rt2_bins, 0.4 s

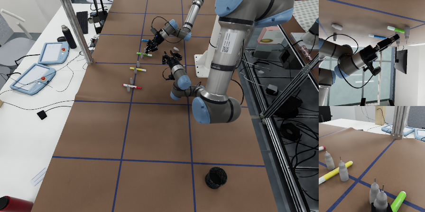R 532 -112 48, 72 41 -56, 48 -88 -2, 20. L 357 109 213, 32 -95 -3, 95 33 -2, 40. Camera 383 1114 1006, 2 -57 -82, -100 -3 0

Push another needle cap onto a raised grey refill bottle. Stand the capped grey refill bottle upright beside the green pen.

0 131 118 129 127 124 120 255 128 128 128 128 128 128 138
